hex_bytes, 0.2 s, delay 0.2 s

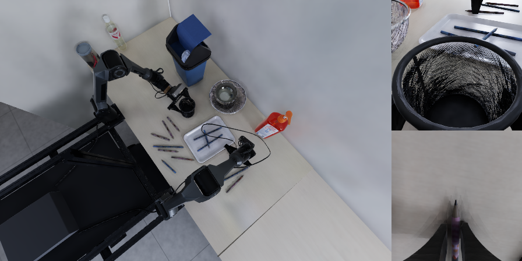R 216 898 89, -1 100 -1, 75 0 -67, 15. L -56 844 372, 72 41 -56, -61 0 -79, 86. Camera 911, 0 97 26, 100 0 0

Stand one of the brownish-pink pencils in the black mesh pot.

7FF7FB7A380280A7FBFFF8008008008008008004D9
